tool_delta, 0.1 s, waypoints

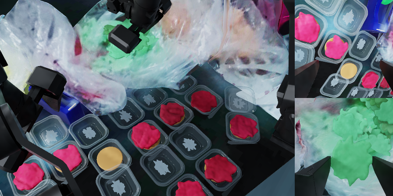R -35 494 600, -21 94 25, 55 -10 83, 55. L -209 484 316, 10 96 27, 39 -29 87, 86. Camera 635, -1 78 63, 100 1 0

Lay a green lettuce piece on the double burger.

R400352519507495496495 L501500499500499499501
